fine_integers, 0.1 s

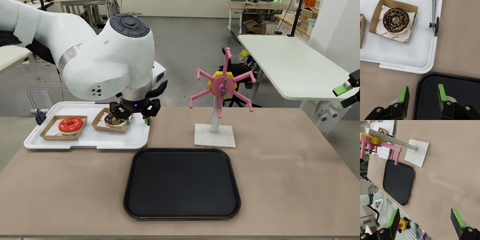R 461 -465 256, 10 68 -72, 27 -72 -64, 87. L 464 138 170, 38 12 -92, 20 -98 -4, 52. Camera -56 14 581, 79 -2 -62, -1 -100 2
46095,-46499,25560,-23795,-2819,-2503,8750,46400,13815,16968,-29820,-2864,-6150,5190

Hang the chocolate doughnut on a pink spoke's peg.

46107,-46513,25555,-23794,-2822,-2502,8760,47935,16092,15994,-30132,-7900,-5939,5168
